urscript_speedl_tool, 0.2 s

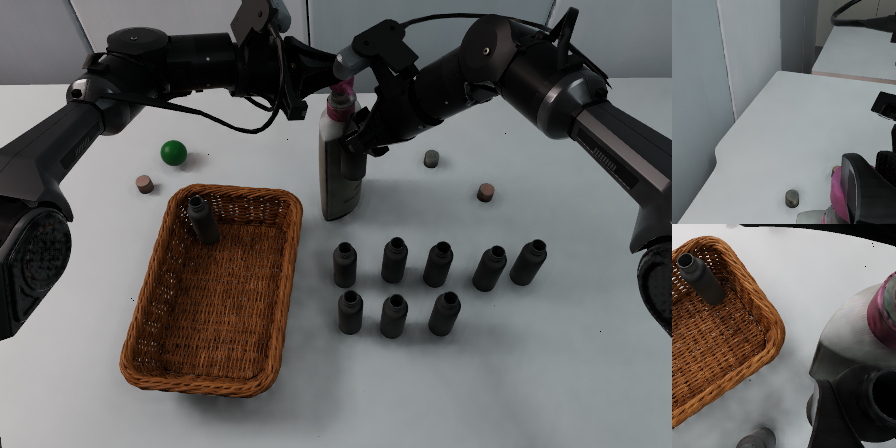R 22 494 453, -56 77 30, 64 17 75, 30. L -4 429 498, 90 29 32, 34 -1 -94, 9. Camera 696, -1 84 55, 100 1 0

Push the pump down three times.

speedl(in_tool([0.000, 0.000, 0.000, 0.00, 0.00, 0.00]), a=5) # right
rq_move(203) # right
speedl(in_tool([-0.040, -0.001, 0.011, 0.02, -0.01, -0.05]), a=5) # left
rq_move(233) # left
